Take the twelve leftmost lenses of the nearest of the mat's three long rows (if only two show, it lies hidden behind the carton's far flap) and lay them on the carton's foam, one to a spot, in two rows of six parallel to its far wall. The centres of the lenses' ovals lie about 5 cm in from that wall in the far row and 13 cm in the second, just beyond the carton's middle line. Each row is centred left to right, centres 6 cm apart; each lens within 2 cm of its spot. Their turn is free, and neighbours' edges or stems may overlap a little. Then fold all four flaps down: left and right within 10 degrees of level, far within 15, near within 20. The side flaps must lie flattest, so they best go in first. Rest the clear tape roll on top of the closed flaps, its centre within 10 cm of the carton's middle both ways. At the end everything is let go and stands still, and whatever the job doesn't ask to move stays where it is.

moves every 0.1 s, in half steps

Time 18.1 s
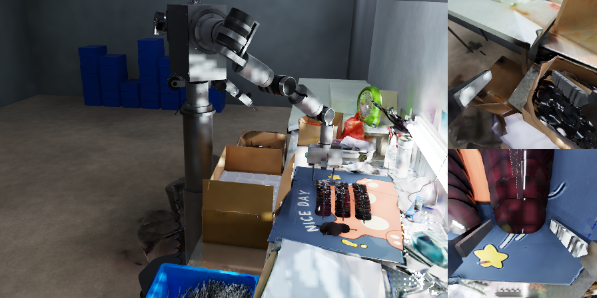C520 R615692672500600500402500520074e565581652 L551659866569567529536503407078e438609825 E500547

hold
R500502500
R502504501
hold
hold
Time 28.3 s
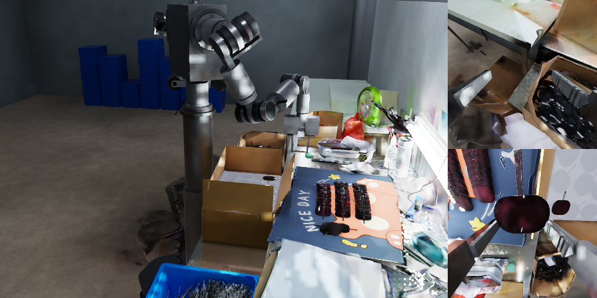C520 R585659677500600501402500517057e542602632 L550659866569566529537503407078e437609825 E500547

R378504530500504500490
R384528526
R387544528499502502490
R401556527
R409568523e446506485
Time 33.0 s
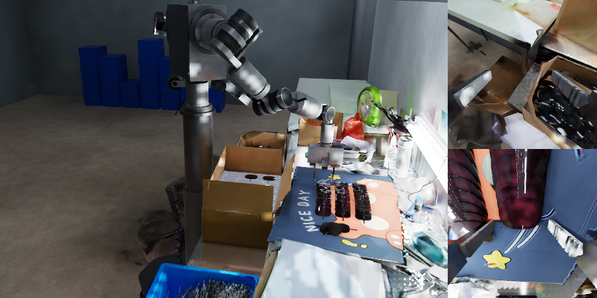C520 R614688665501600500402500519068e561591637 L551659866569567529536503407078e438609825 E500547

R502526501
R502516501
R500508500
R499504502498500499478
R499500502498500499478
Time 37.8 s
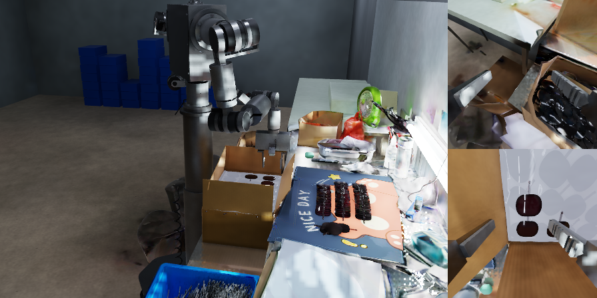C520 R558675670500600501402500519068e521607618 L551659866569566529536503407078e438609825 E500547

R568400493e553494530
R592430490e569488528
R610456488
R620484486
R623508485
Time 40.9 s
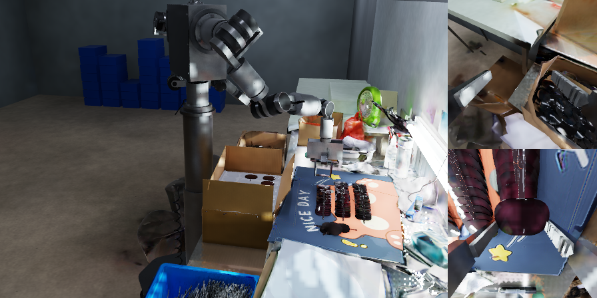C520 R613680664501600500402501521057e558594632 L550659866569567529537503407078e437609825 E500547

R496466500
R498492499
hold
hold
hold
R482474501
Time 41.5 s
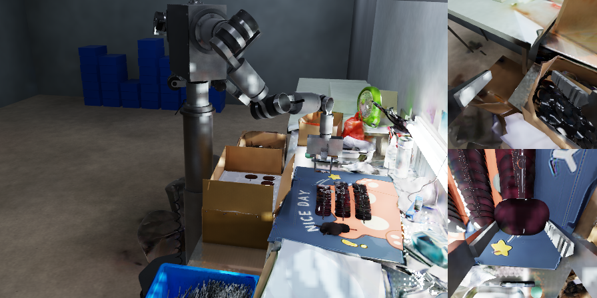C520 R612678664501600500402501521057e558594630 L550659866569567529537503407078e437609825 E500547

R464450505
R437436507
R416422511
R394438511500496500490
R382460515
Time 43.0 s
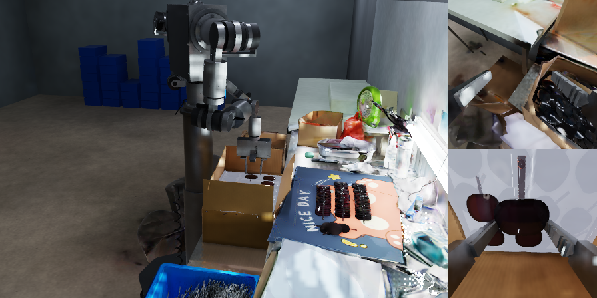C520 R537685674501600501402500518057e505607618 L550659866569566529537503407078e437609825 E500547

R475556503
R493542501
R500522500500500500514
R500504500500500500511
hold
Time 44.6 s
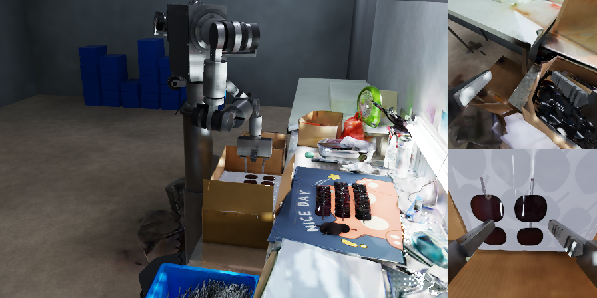C520 R539682673500600501402500517068e506607618 L551659866569566529537503407078e438609825 E500547

R584416484
R588418484
R598428481
R604438482
R614456484
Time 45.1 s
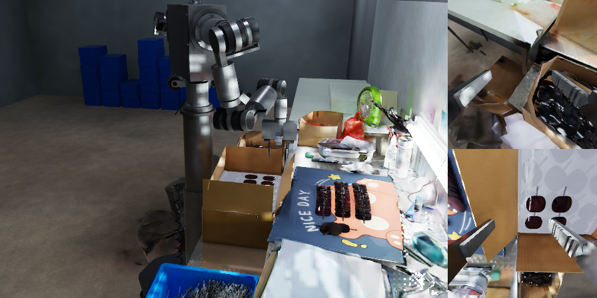C520 R564662668501600501402500518068e525607621 L551659866569566529536503407078e438609825 E500547

R618472481500502500500
R620492479
R619510479501504498500
R607536481
R595556482
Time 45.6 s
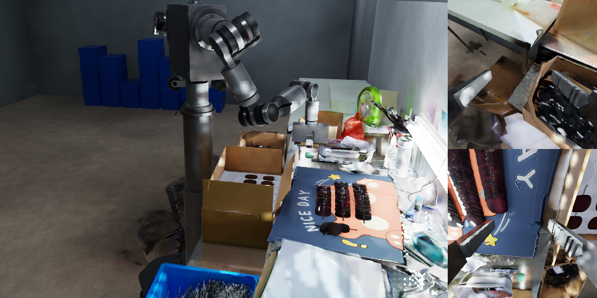C520 R598665662501600500402501519068e547600623 L551659866569566529536503407078e438609825 E500547

R581570487
R570582492
R550572494
R537558493
R520530497
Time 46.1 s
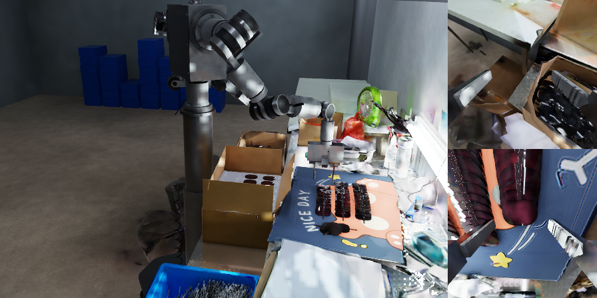C520 R612683659501600500402501520068e557595629 L551659866569567529536503407078e438609825 E500547

R504504501
hold
hold
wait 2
R500518500
R499538502499498502500
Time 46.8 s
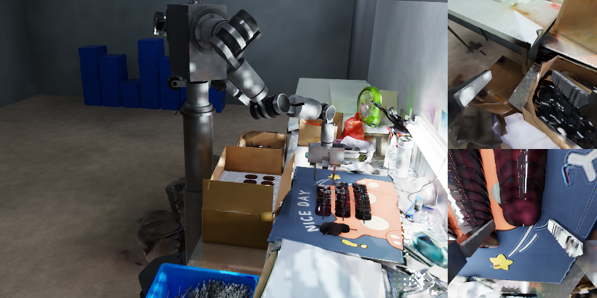C520 R613687659501600500402501519068e557594630 L551659866569567529537503407078e437609825 E500547

R500534504
R501526503
R501516503
R500510500
R500504500502500501478
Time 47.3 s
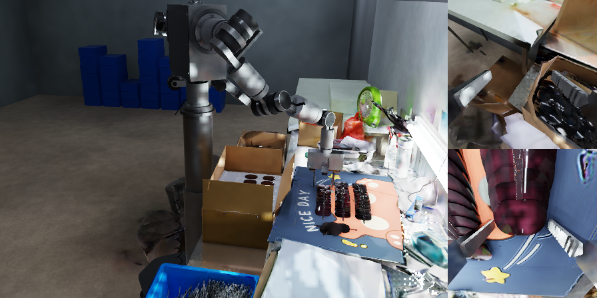C520 R613692659500600500402500519063e559593634 L551659866569567529536503407078e438609825 E500547

R499500502502500501478
R500500500500500500490
R500500500500500500490
R500498500500500500490
R499470504
R494442504
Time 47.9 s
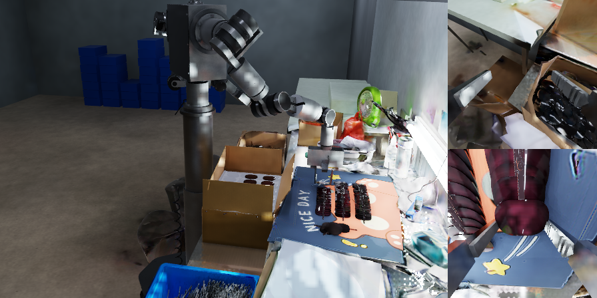C520 R613687661500600501402500518057e558593633 L551659866569567529537503407078e438609825 E500547

R493434501
R493436501
R497464501
R499492497
hold
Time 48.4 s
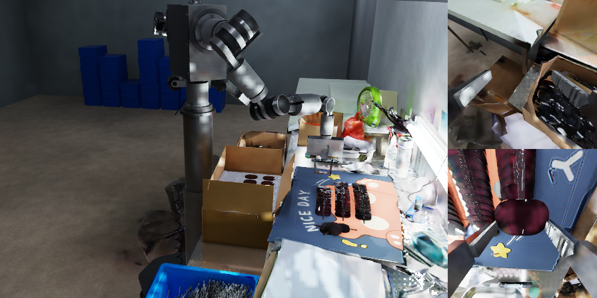C520 R611678661500600501402500518057e556595628 L551659866569567529537503407078e437609825 E500547

hold
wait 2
R481474499
R464450498
R435434495
R412422494
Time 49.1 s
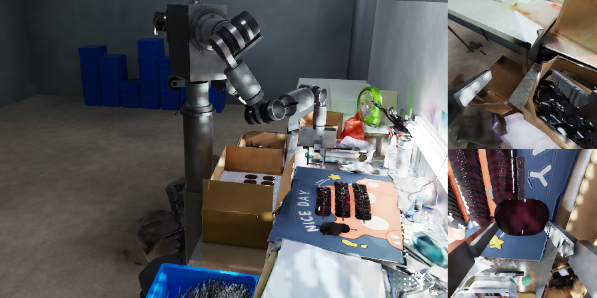C520 R601666661500600501402500518057e549599623 L550659866569566529537503407078e437609825 E500547

R391442492
R378462492498498499490
R373488489
R372510491
R386542488500498500490
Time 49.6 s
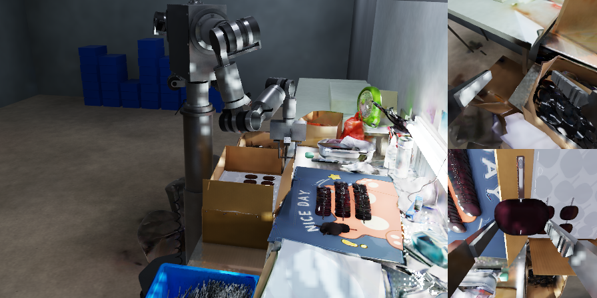C520 R569661659501600501402501518057e528606615 L550659866569566529537503407078e437609825 E500547

R400568485
R425588482
R447602483e432496481
R464592488e453498494
R474578494
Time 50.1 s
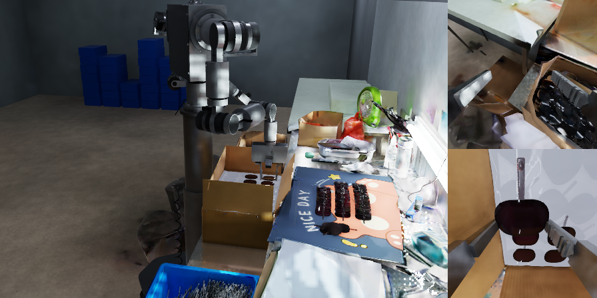C520 R553685655501600501402501518057e510606608 L550659866569566529537503407078e437609825 E500547

R488560497
R496544499
R500522500500500500514
R502504501500500500511
hold
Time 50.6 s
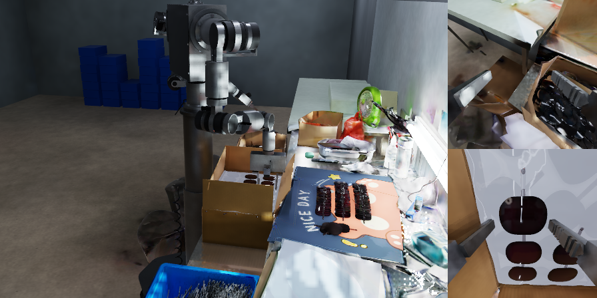C520 R552693655501600500402501518069e509606608 L551659866569566529537503407078e438609825 E500547

hold
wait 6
R502470501
R504442501
R518414503
R532392506
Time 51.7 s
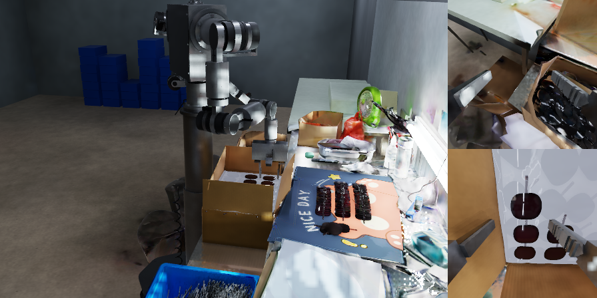C520 R554681655501600500402501518068e510606608 L551659866569566529536503407078e438609825 E500547

R553394508
R570400509
R593430505e584498544
R613458504e594490540
R621486503
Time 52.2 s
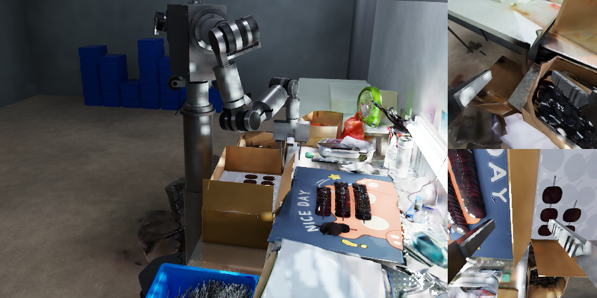C520 R578659657501600500402501518068e531606618 L551659866569566529536503407078e438609825 E500547

R622508502502502501500
R611534502
R603554502
R582572499
R565586498
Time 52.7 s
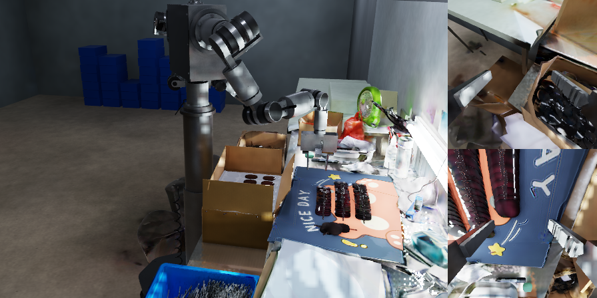C520 R605674656500600500402500519068e550599623 L551659866569566529536503407078e438609825 E500547

R551574501
R539558500
R521528502
R506504502
hold
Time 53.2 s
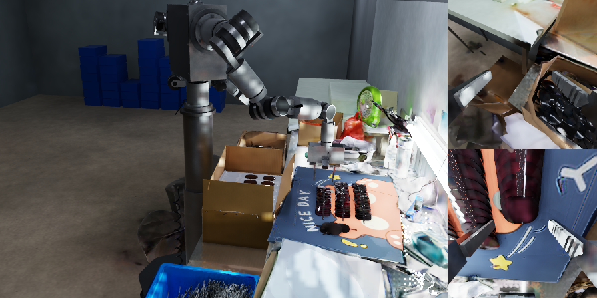C520 R612684657500600500402500519068e556596628 L550659866569567529537503407078e437609825 E500547

hold
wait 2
R501518498
R500538496
R500534496
R501526498498498499500
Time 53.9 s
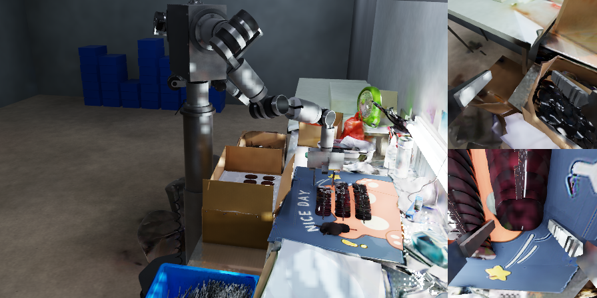C520 R612690656500600500402500519068e556595630 L550659866569567529537503407078e437609825 E500547

R502518501
R502510501
R500502500500500500478
R500500500500500500478
R500500500500500500490
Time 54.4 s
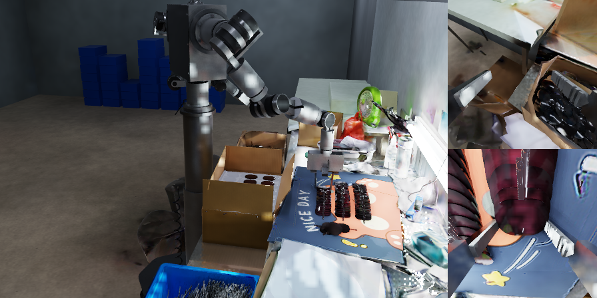C520 R612692656501600500402501518057e557595632 L551659866569567529537503407078e437609825 E500547

R500500500500500500490
R500500500500500500490
R497470503
R494442504
R493434501
R493436501
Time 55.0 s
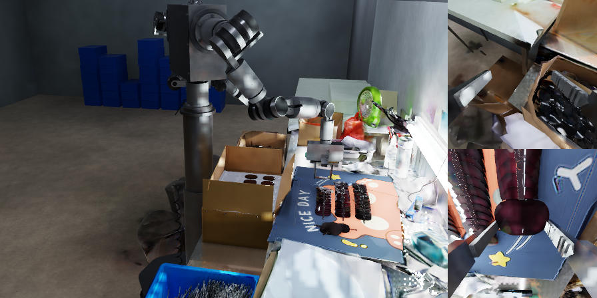C520 R611680658501600500401501517057e555596628 L550659866569567529537503407078e437609825 E500547

R496464500
R498492499
hold
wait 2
R482476501
R464450503
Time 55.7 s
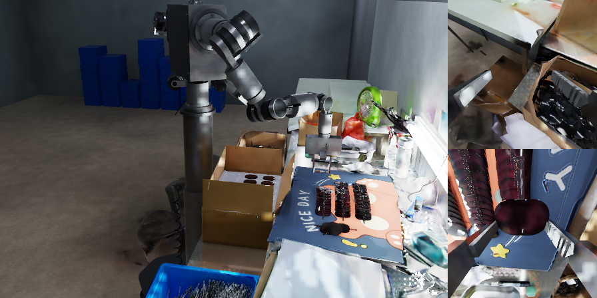C520 R608674658501600500401501517057e552598625 L550659866569567529537503407078e437609825 E500547

R436432502
R413424501
R393440504
R380460508502502501490
R373488504
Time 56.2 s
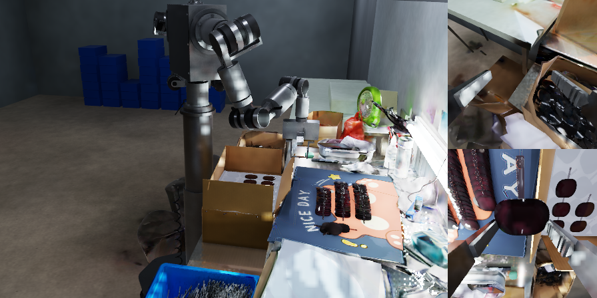C520 R582659659501600501402501519057e535605620 L550659866569566529537503407078e437609825 E500547

R373508504
R377530500
R384542503
R395558498
R404568498
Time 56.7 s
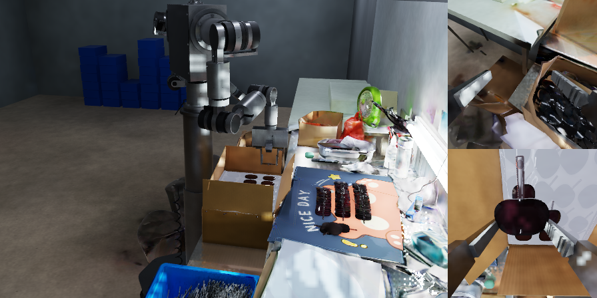C520 R551669660501600501402500519057e509607614 L550659866569566529537503407078e437609825 E500547

R406574497e407486479
R411576496e414482484
R428572497
R449566499
R473554498
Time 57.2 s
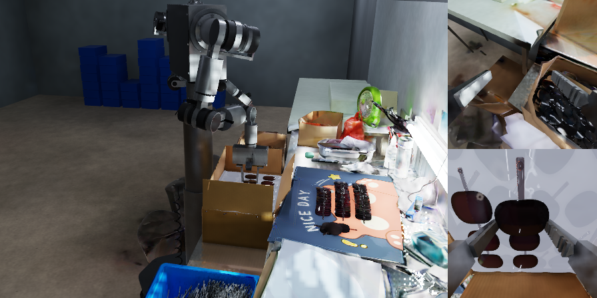C520 R533689660500600501402500519057e493604610 L550659866569566529537503407078e437609825 E500547

R492544499
R500522500500500500514
R500504500501500498511
hold
hold
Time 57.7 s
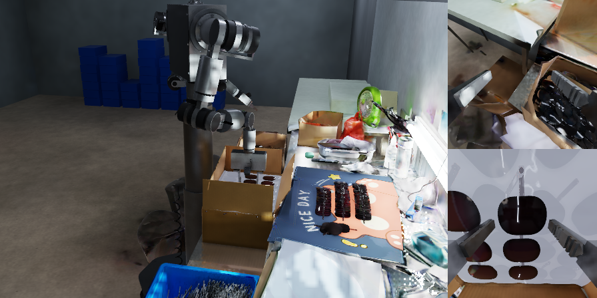C520 R533693660501600501402501519068e494604610 L551659866569566529537503407078e438609825 E500547

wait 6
R504470500
R511442500
R542428498
R574418498
R589416499
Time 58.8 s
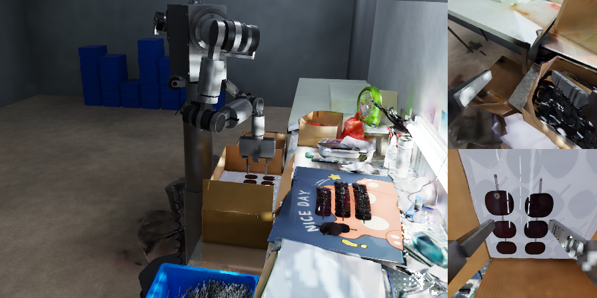C520 R544675659501600501402501519068e500605612 L551659866569566529536503407078e438609825 E500547

R592418496
R599428495
R609438496e598508539
R619454494e602498535
R623470493
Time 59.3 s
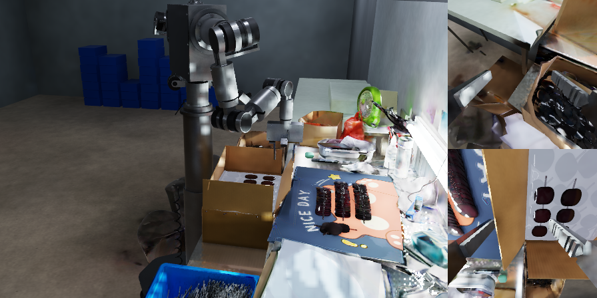C520 R569660657501600501402501519068e522608619 L551659866569566529536503407078e438609825 E500547

R622492491
R620510490499500502500
R611534491
R603554492
R581574492
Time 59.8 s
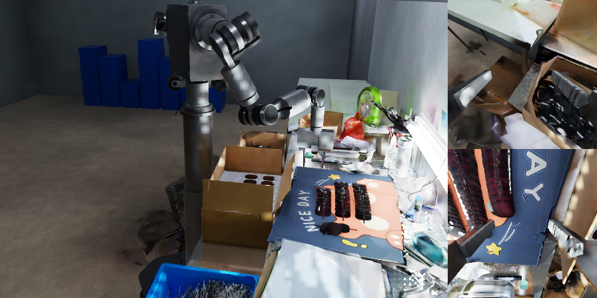C520 R601669654500600500402500519068e546601623 L551659866569567529536503407078e438609825 E500547

R566586492
R551572497
R538558498
R522528500
R504506500
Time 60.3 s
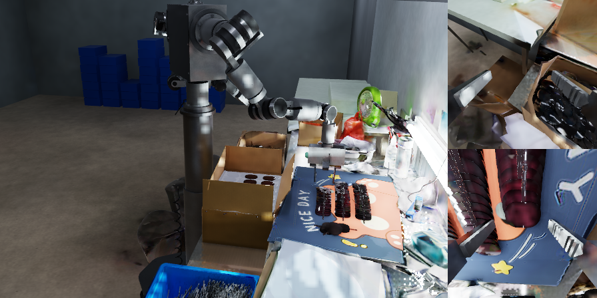C520 R612684653500600500402500519068e554597627 L551659866569567529537503407078e438609825 E500547

hold
hold
hold
R499516504501502498500
R497534507501506498500
R497532507
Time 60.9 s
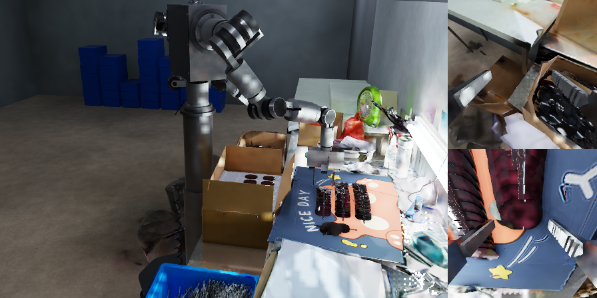C520 R611689654501600501402500521068e554597629 L551659866569567529537503407078e438609825 E500547

R498528506
R499518502
R499508502
R500504500500500500478
R500500500500500500478
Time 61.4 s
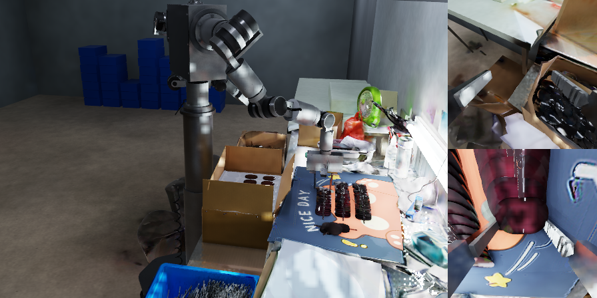C520 R611692654501600501402501522057e554597630 L551659866569567529537503407078e438609825 E500547

R500500500500500500490
R500500500500500500490
R500498500500500500490
R497470503
R494442504
R493436501
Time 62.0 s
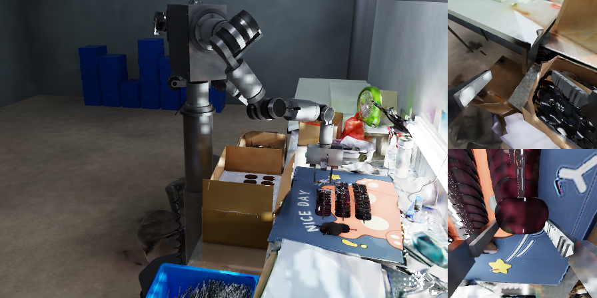C520 R611686656501600501402501521057e553598629 L551659866569567529537503407078e438609825 E500547

R493436501
R496464500
R500492500
hold
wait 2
R480474496
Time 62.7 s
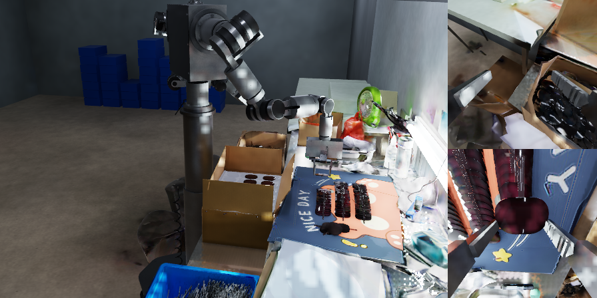C520 R610677656501600501402501521057e552598627 L551659866569567529537503407078e438609825 E500547

R462448493
R435432489
R411422485
R390442479
R378462476500496500490
